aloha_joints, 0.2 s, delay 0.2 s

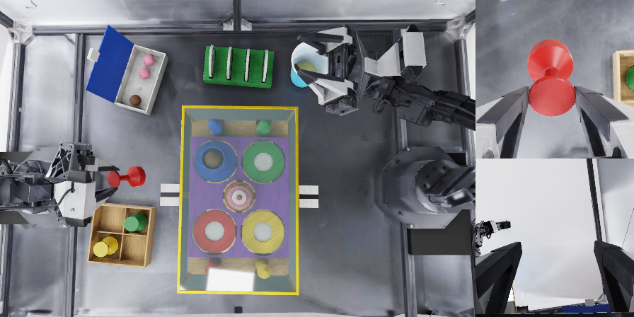R joints -49 -2 49 -35 -84 34, 215 -114 342, 10 88 47, 99 -6 -11, 57. L joints -7 -51 55 13 56 -1, 15 255 194, 11 -51 -85, -98 11 -19, 35. Camera -2 -7 865, 9 1 -100, 0 -100 -1
[-0.124, -0.893, 0.964, 0.219, 0.982, -0.016, 0.60, -0.854, -0.034, 0.856, -0.618, -1.467, 0.588, 0.99]

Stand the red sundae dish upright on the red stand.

[0.312, -0.828, 1.040, 0.378, 0.314, -0.089, 0.41, -0.894, 0.145, 0.562, -0.671, -1.539, 0.615, 1.00]
